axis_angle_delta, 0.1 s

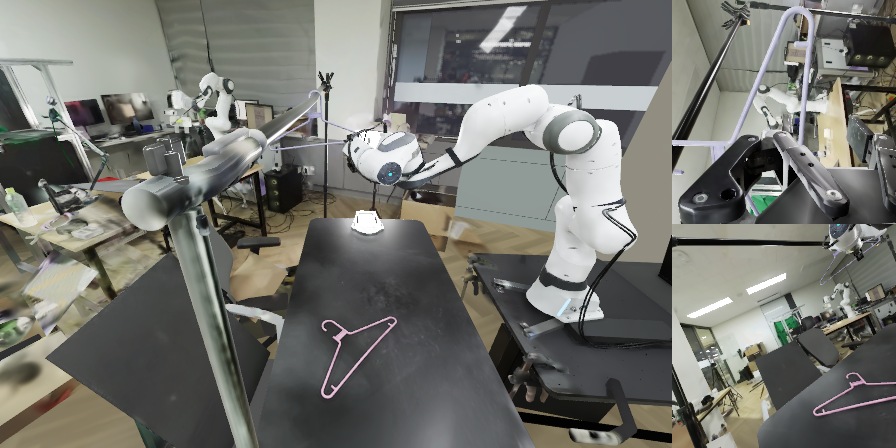R 748 -287 557, 37 -93 -2, -4 1 -100, 51. Camera 722 781 817, 6 -87 -48, -100 -6 0

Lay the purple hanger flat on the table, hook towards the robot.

position: 0.8 -0.3 0.9; rotation: -0.76 -0.65 -0.01 1.8; gripper: 5.1
